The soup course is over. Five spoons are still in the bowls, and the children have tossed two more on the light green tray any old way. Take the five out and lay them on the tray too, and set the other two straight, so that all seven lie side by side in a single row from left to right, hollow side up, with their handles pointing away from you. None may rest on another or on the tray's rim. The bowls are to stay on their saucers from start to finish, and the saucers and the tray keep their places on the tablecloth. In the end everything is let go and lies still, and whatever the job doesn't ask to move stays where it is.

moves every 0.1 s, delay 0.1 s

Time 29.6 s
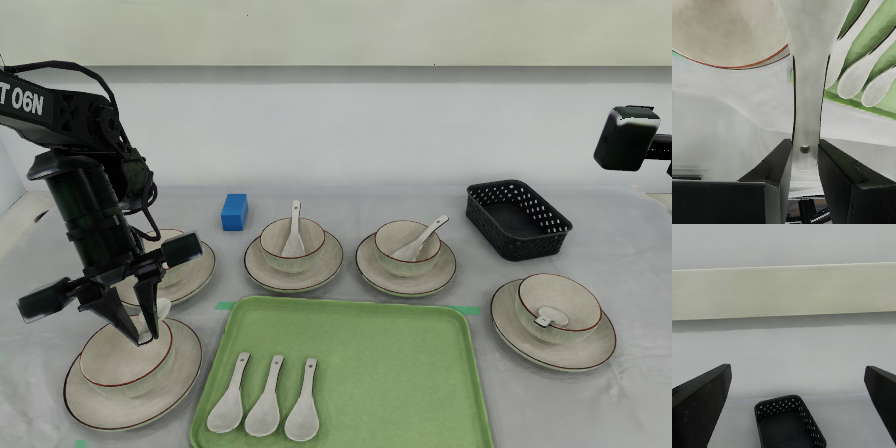C537 R585549373505500600600508495083 L443605335528587459596477515016

L513506509514537492490
L514506510514537492490
L514507511514538492490
L515509511513538493490
L517510511512538494490
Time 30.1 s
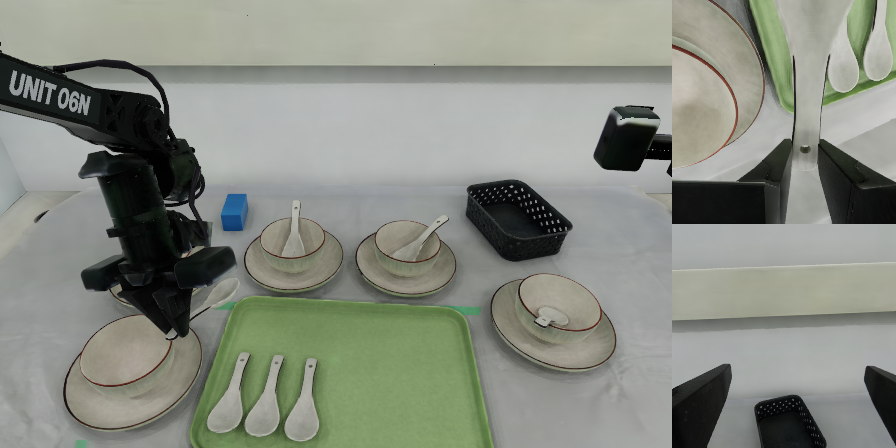C537 R585549373505500600600508495083 L450609339515593466580468449016

L518511512511538494490
L519511513511539494490
L520512511510539494490
L521512511510539495490
L522511510510539496490
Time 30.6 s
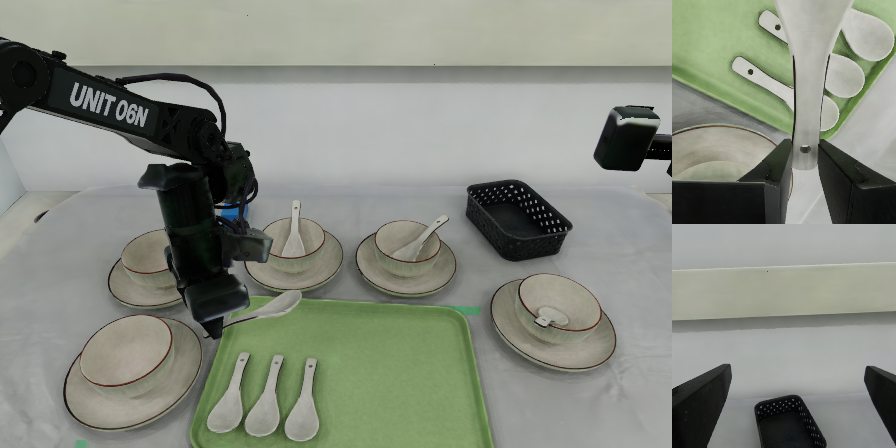C537 R585549373505500600600508495083 L460615344505597476525476406016

L523511510510540496490
L525511509509540496490
L525510508508539497490
L526510506508539498490
L526511506508539498490
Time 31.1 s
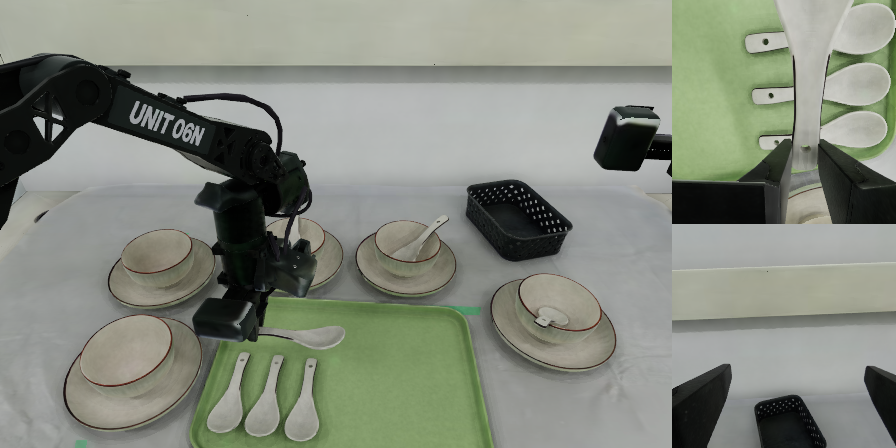C537 R585549373505500600600508495083 L471619348500599488464489407016

L527510505508540498490
L528509504508540499490
L529509503508540500490
L530509502508540500490
L530510500508540500490
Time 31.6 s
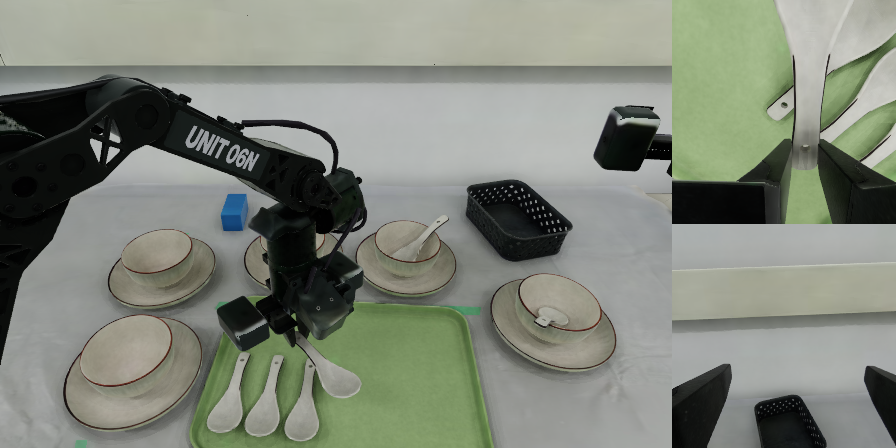C537 R585549373505500600600508495083 L484625349498600502412500452016

L531509499508539501490
L528508498508535502490
L524506498507530502490
L516505498504521501490
L511503499503514501490
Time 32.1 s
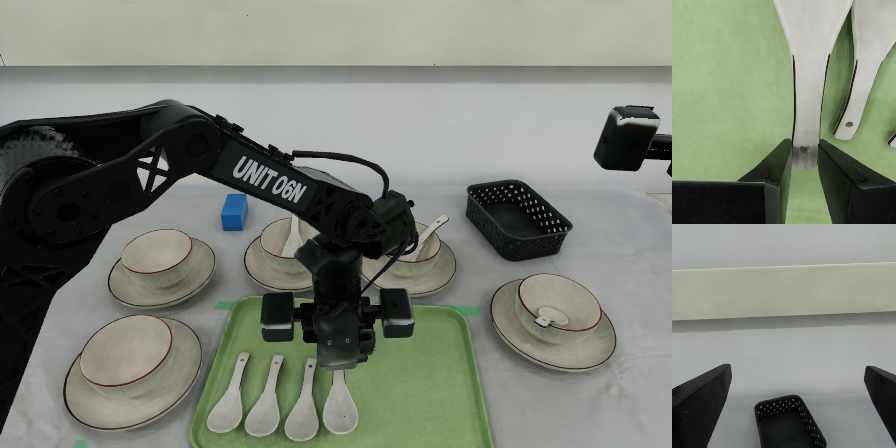C537 R585549373505500600600508495083 L496629349501599513400500507016

L506501499501506501490
hold
hold
hold
hold
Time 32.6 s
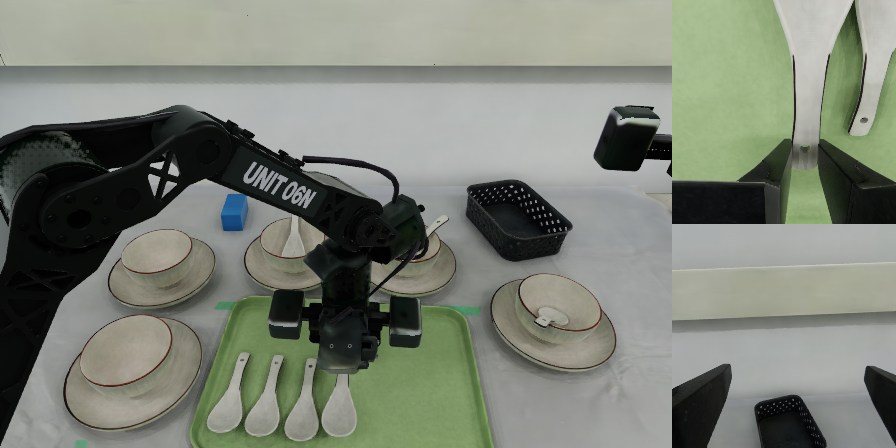C537 R585549373505500600600508495083 L498629349501599513401500512016

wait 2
L499505500500500500507
L499509500
L499516500
L500519500499499500500
L500517501499499500516
L500512501500500500516
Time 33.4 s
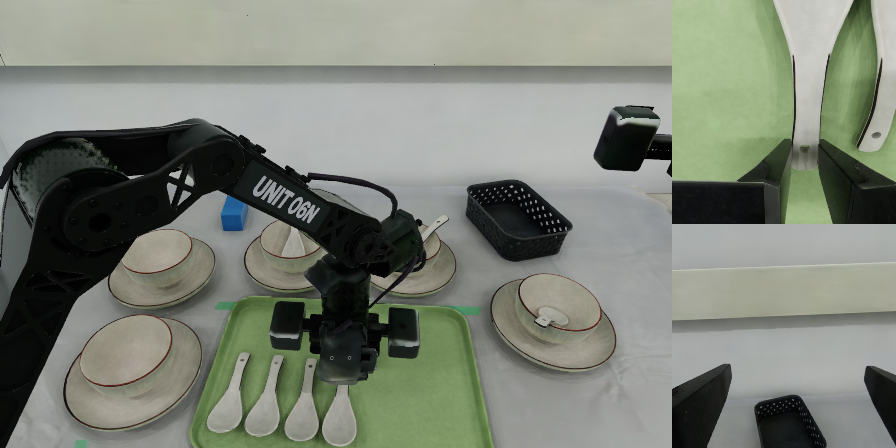C537 R584549373505500600600508495083 L497636349501599513401500511024

L500505501500500499511
L499502500
hold
hold
hold
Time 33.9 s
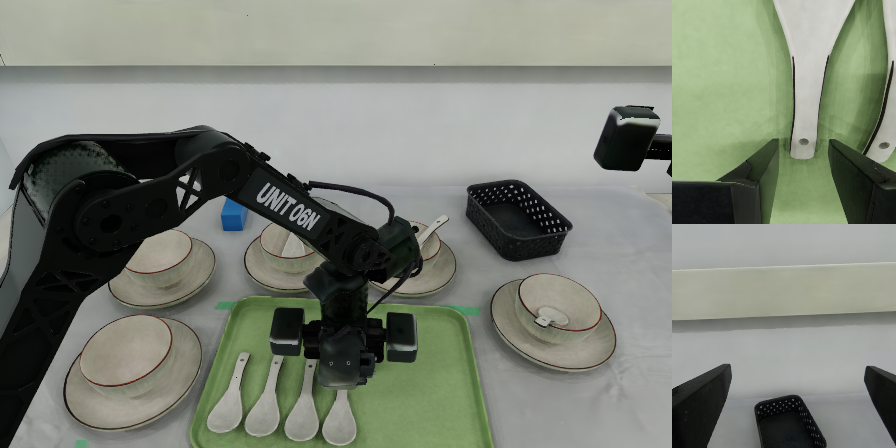C537 R584549373505500600600508495083 L497637349502599513401500511030

hold
L500496499
L500492499
L500484505501500500500
L501478510502500499500
L501473524506500498500
L499472536508500497500
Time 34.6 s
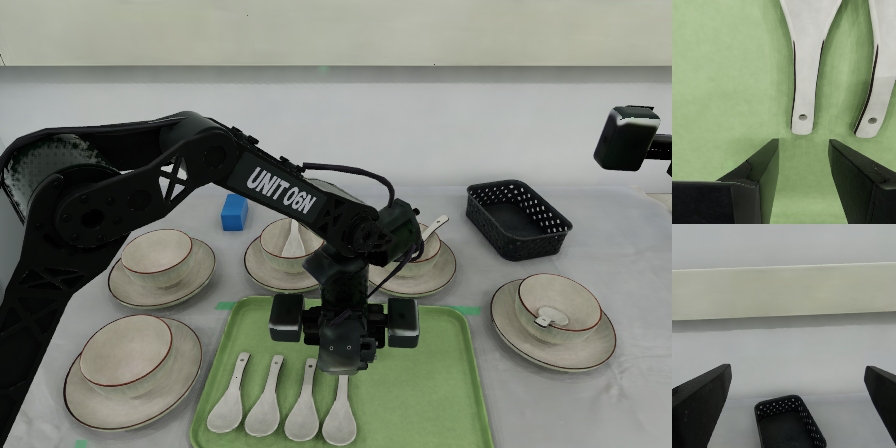C537 R584549373505500600600508495083 L498628355504598517401502511030

L496472549510500497500
L494473557512499496500
L490473559513499497500
L486473559513499498500
L482473558512499499500
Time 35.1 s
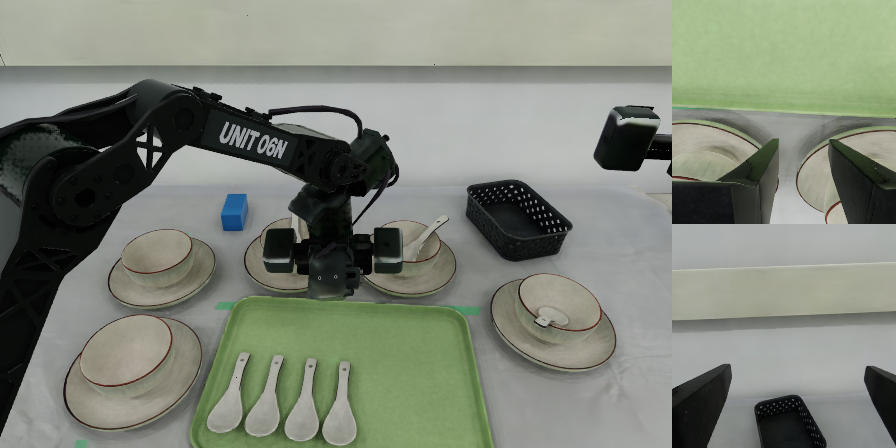C537 R584549373505500600600508495083 L493615383508593537401505510030

L479473557512498500500
L476478556513497501500
L474484556512497502500
L475491550510498502500
L475495544509498502500
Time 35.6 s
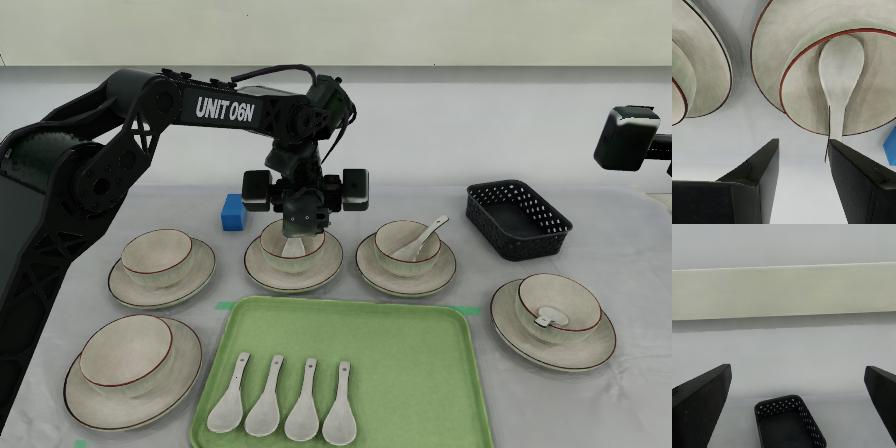C537 R584549373505500600600508495083 L480607410505584554400501507030

L481498530506498502500
L488499519504499502500
L496499509
L498500503
hold
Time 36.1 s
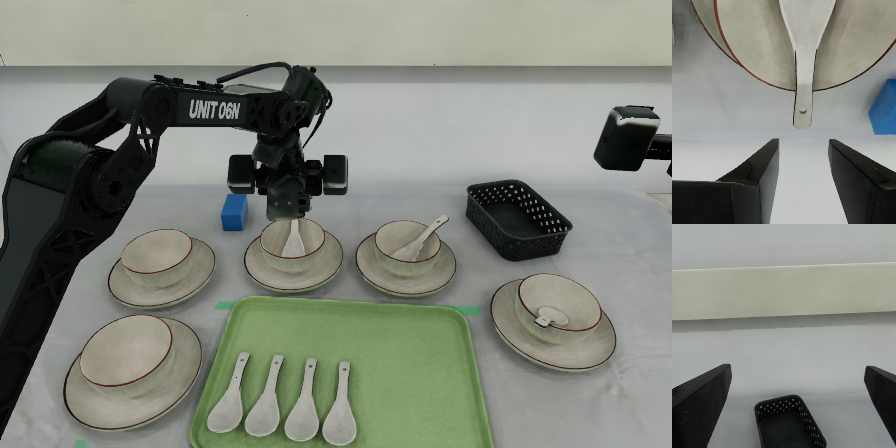C537 R584549373505500600600508495083 L476608417502581558400498506030

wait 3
L500504503
L499509507500501498500
L499518513500502497500
L499525517500502498500
L500524516
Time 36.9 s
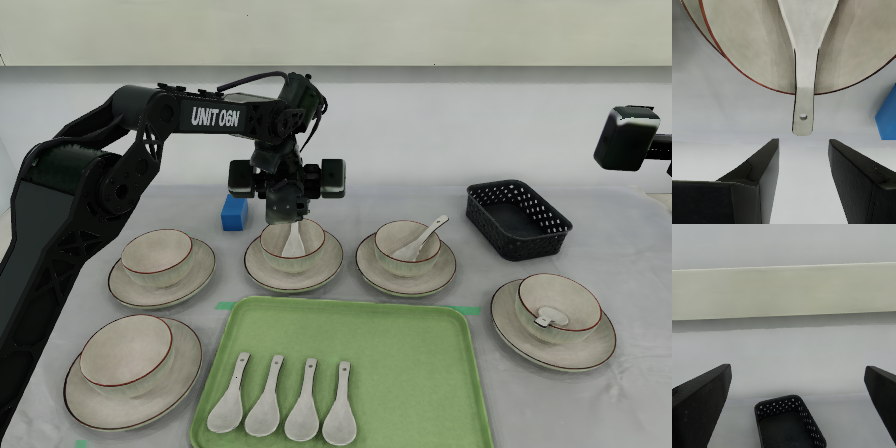C537 R584549373505500600600508495083 L475614421505581558400501507030

L501520513
L501511509
L500506506
L500503503500500499469
L500501501500500499469
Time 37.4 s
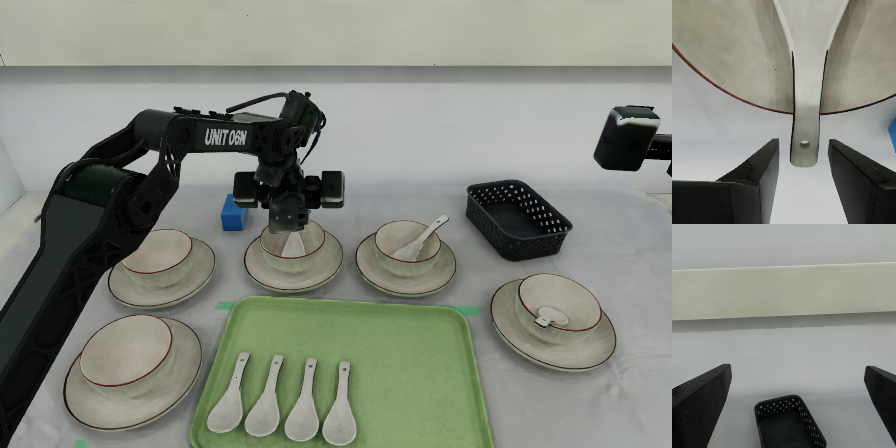C537 R584549373505500600600508495083 L476620425506581559400501508019

L500501500500500500481
L500501499500500500484
L500500500500500500484
L499501500500500500484
hold
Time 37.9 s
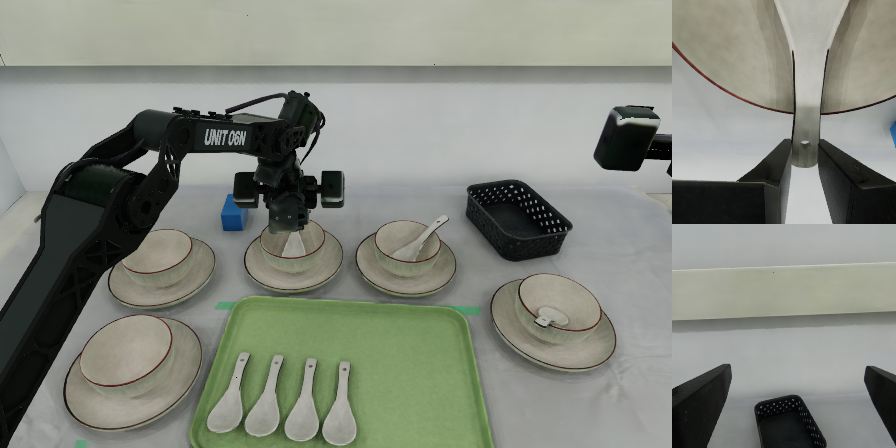C537 R584549373505500600600508495083 L476620425506581559400502508016

hold
hold
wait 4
L500496500
L500491499
L500478497501500499490
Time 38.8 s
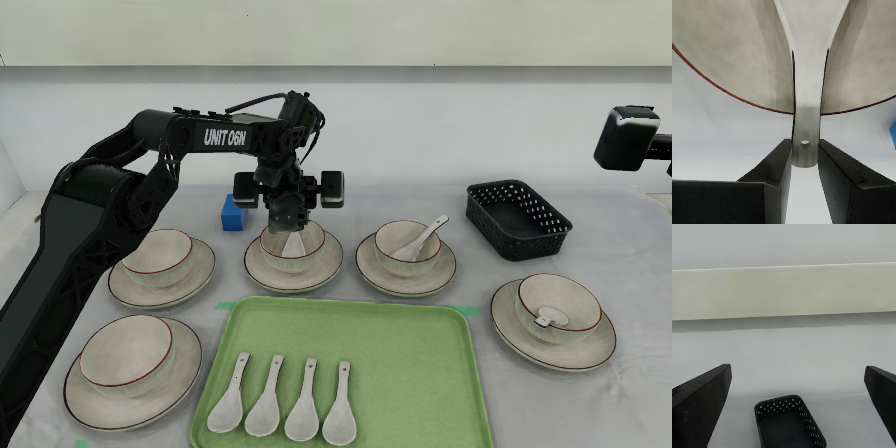C537 R584549373505500600600508495083 L475619425506581558400501508016

L500467497503500499490
L503463492502501498490
L508465485
L518477474497502497490
L527487465495502497490
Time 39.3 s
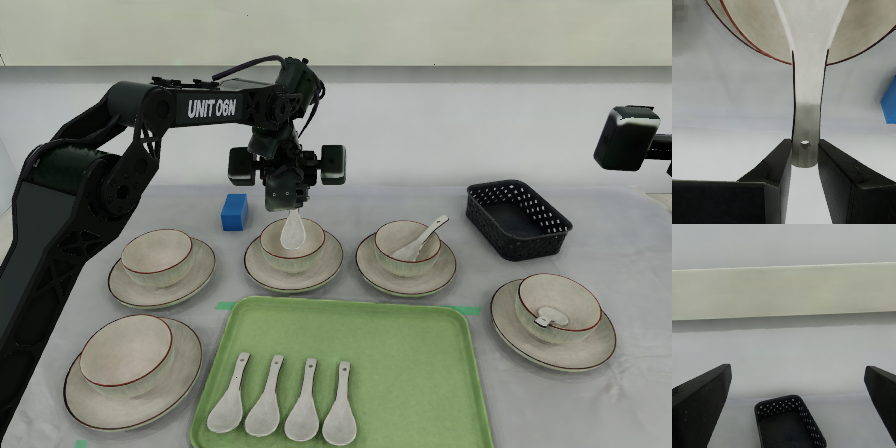C537 R584549373505500600600508495083 L480603417509581558401505510016

L533501456491502497490
L535509451489503498490
L534517450488503499490
L532521450488502500490
L529525449488501501490
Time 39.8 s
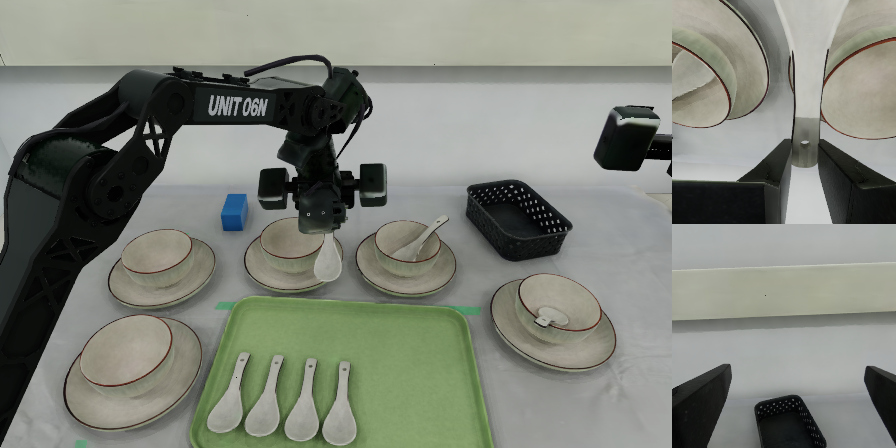C537 R584549373505500600600508495083 L495609395513589543401508512016

L527527448488502501490
L523527447488501502490
L521526445489501503490
L516525443489501504490
L513525443489501505490
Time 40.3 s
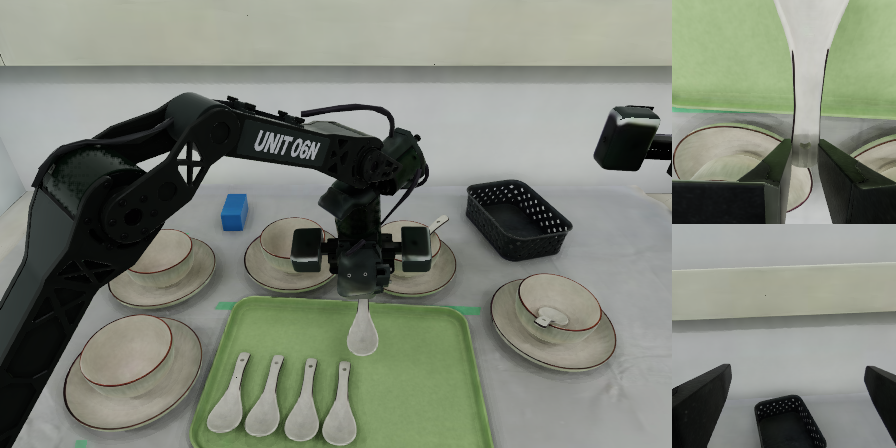C537 R584549373505500600600508495083 L507622368509597524401506512016

L509520449490500505490
L506517455492500505490
L504511468494500504490
L502507479496500502490
L501502492
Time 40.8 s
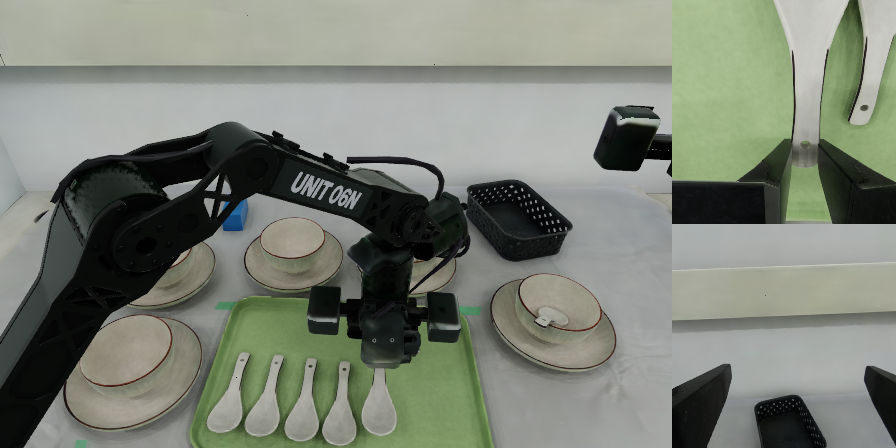C537 R584549373505500600600508495083 L509629348501599511401500512016

L500500498
hold
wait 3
L500504501500500500507
L500510501
L500516502
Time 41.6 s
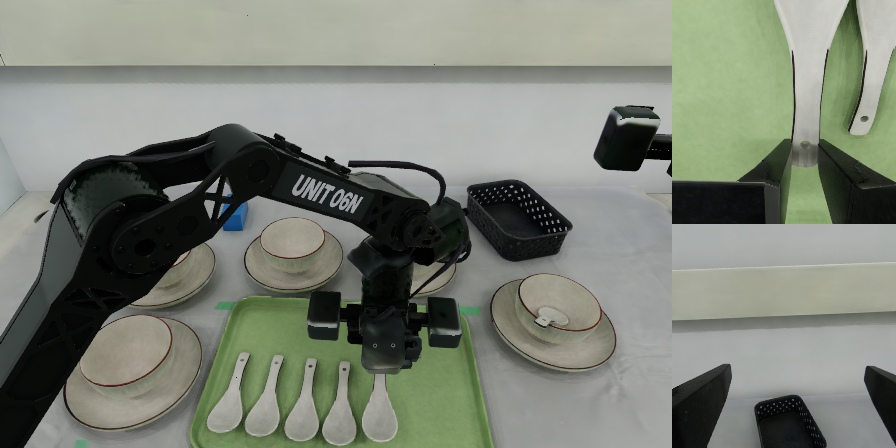C537 R584549373505500600600508495083 L509631348502599511401500512016

L500520502499500500500
L500516501499500500516
L500512500499500500516
L500505501500500500511
L500502500
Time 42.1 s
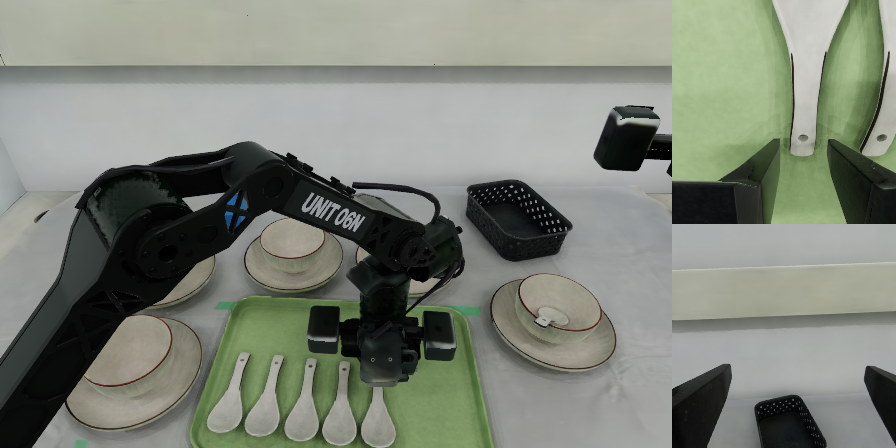C537 R584549373505500600600508495083 L509637348502599510401501511030

hold
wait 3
R498501506498499503500 L500496500
R496503511496499505500 L500492500
R490507524490499511460 L497484503
R486512534485498515460 L493477506500498499500
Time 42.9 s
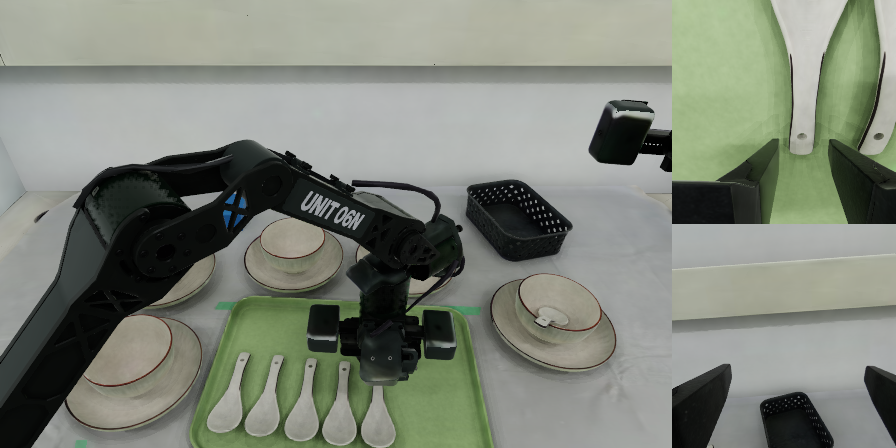C537 R582551380503510599598517495061 L508633349502599510401500511030

R480518542481499520465 L481473515501494498500
R475524546478500522484 L472472523501490498500
R470530545476502522494 L459475529501487498500
R470533541475504522500 L452477532502486497500
R468537535475506520500 L446480529502485497500
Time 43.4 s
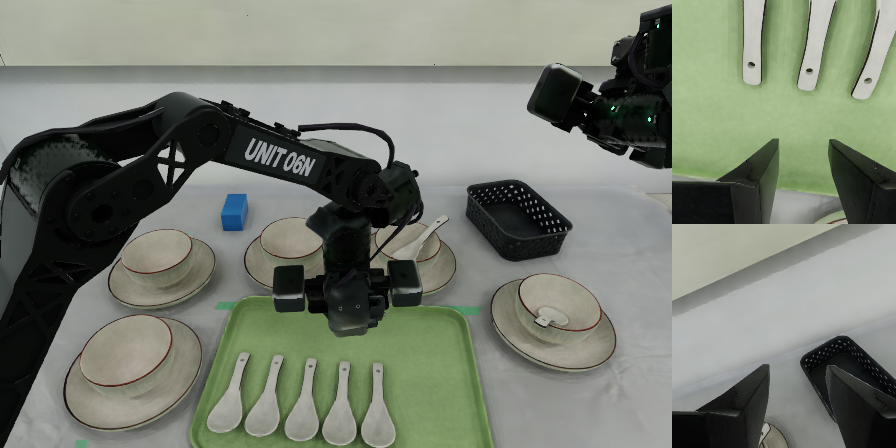C537 R569566401496549587586546478035 L490620361503599513400504491030

R467541531475508518500 L445480527503484496500
R465546525475510516500 L444481522503484497500
R465547520474511515500 L442481519503484497500
R466549512474513512500 L440482515503484497500
R467550506475514510500 L440482511503484497500
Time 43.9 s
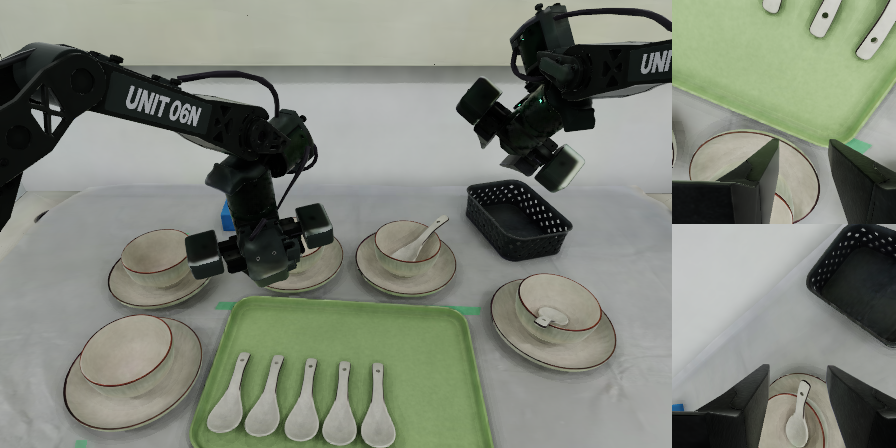C537 R552590411495581559566547441035 L462611371504598519407511464030

R471547500478514506500 L438483506504484497500
R477541497481513504500 L438484502504483498500
R485528496487509502500 L445487498503484498500
R491518497492506501500 L452489496503486498500
R496508498497503500500 L467493495502491499500
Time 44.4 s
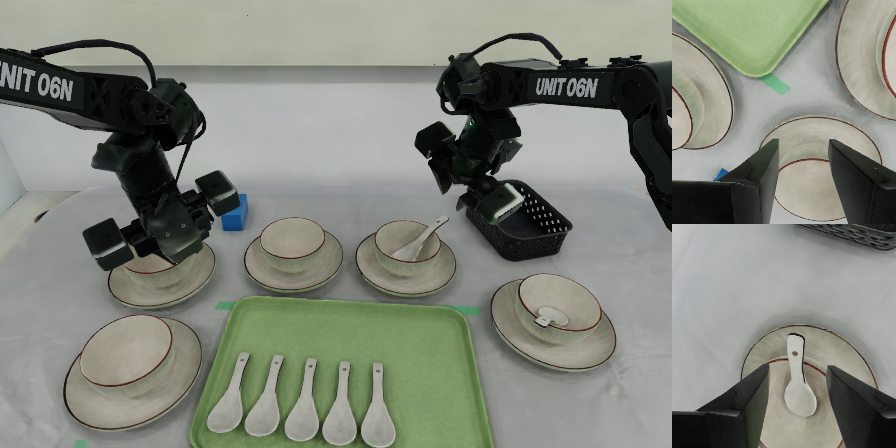C537 R543606409499593538552532421035 L435604371502597526420517442030

R499502499 L478495497502494499500
L492498498
L497500499
hold
hold
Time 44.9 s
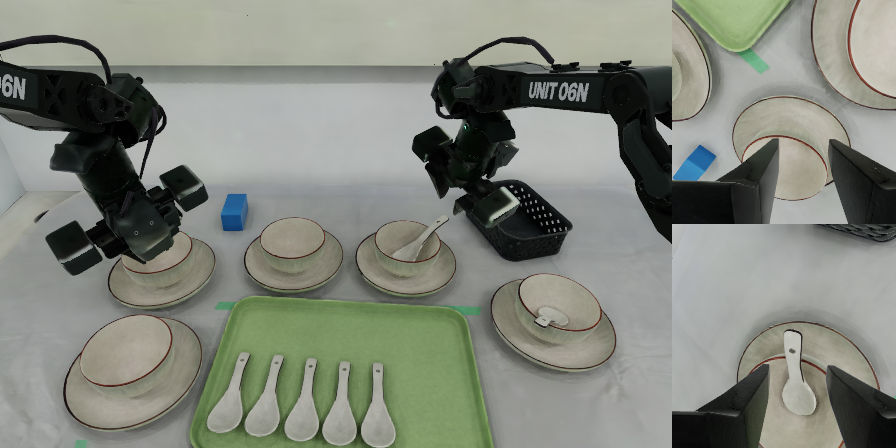C537 R543606409499593537552532421035 L431603370501596527422518439030

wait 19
R499505503500499499500
R498510504500498497500
R498519509501498495500
R498525512502497494500
R498523511502498496500
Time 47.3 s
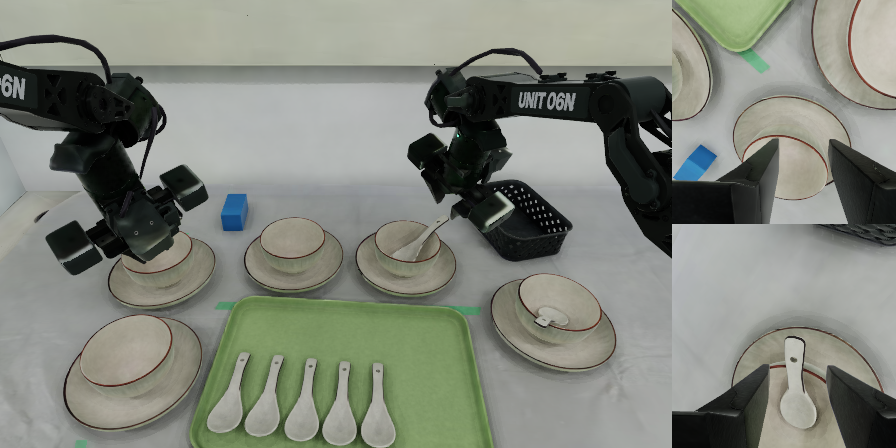C537 R542613412504592539556530423035 L431603370501596527422518440030

R500520509
R500512506
R500507504
R500503501500500499465
R500501500500500499465
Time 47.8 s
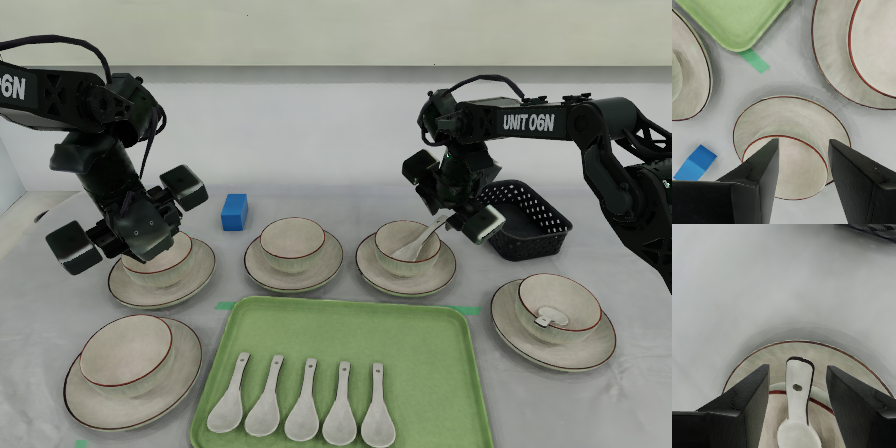C537 R542618415505592539557530423023 L431603370501596527422518440030

R500501500500500500478
R500501500500500500485
R500501500500500500485
R499500500500500500485
hold
R500496500
R500491499
R501478498502500501490
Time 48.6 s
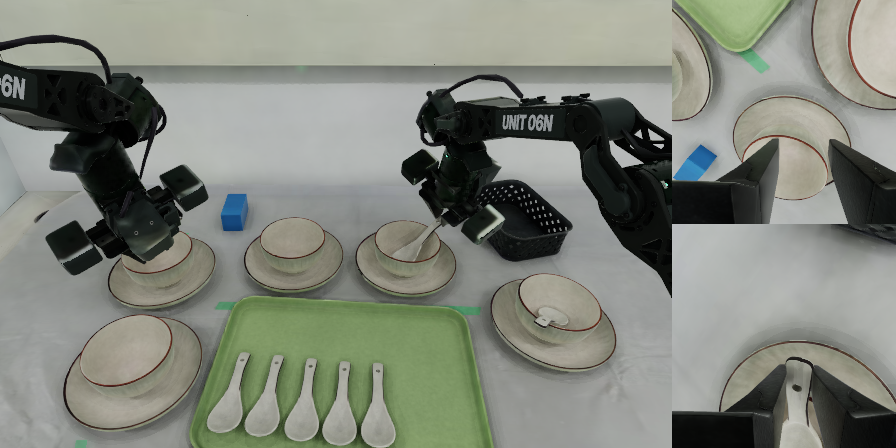C537 R542618414505592539557529423016 L431603370501596527422518440030

R501468497503499501490
R498463489502497501490
R495463482500494501490
R488472469496488501490
R484480459493484501490
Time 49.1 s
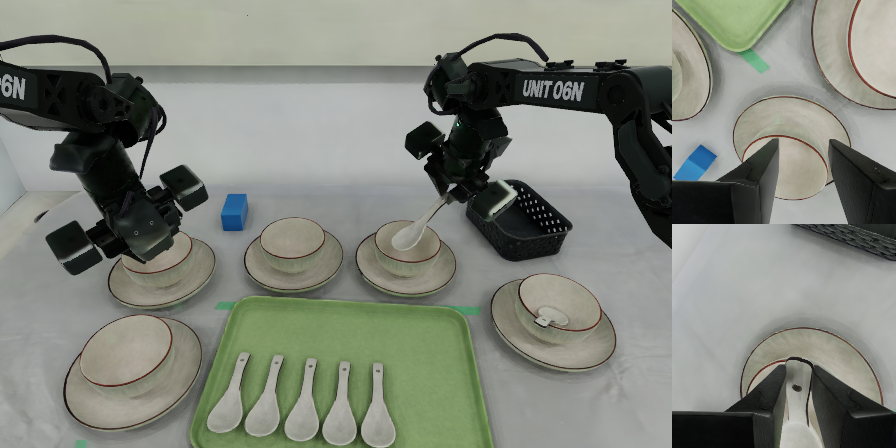C537 R539600405499592539565530430016 L431603370501596527422518440030

R479498452490480502490
R477510450488478502490
R477524451487477502490
R477532453487478503490
R479536452487478504490
